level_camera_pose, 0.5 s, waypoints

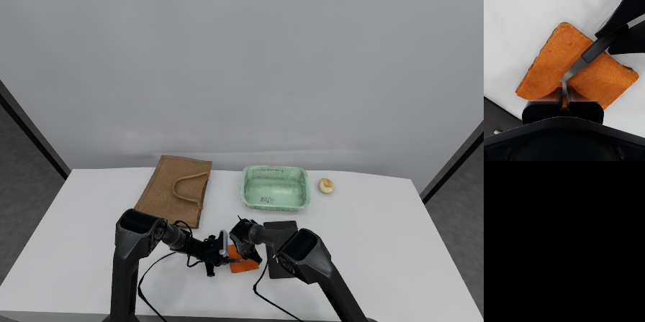R 0 970 395, 5 100 4, -72 1 69, 4. L -82 965 376, 62 79 4, -5 -2 100, 13. Camera 989, -1 74 67, 100 2 0
R500743349505600504428501569004 L480741344562579504495498600013

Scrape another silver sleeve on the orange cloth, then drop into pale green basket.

R500743349505600504428501569000 L478737344561579507493497600000
